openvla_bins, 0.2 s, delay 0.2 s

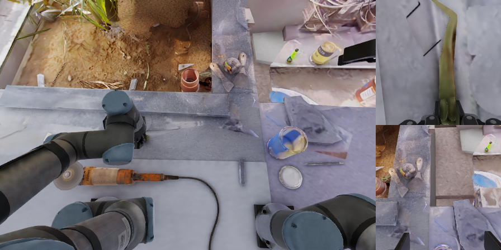R 380 -142 412, 1 -12 99, 100 3 -1, 88. L -187 56 784, 1 38 93, 7 -92 38, 21. Camera 767, -1 -37 -93

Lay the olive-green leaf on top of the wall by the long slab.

128 128 128 128 128 128 255 127 128 128 128 128 128 124
